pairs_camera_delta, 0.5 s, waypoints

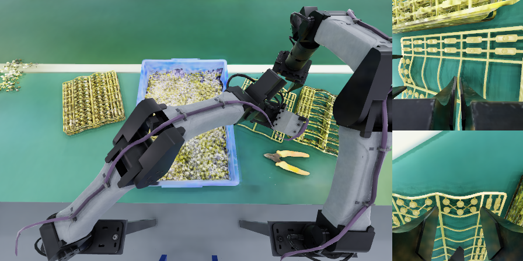R 316 -166 658, 11 25 96, 89 40 -21, 59. L 258 -47 611, 76 20 62, -38 91 17, 4. Camera 553, -1 -43 -90

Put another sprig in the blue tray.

R: position x=+3 y=+9 z=+21 rotation rx=-0.3 ry=-0.8 rz=+0.4 grip=-1 | L: position x=+0 y=+0 z=+0 rotation rx=+0.0 ry=+0.1 rz=-0.1 grip=-4
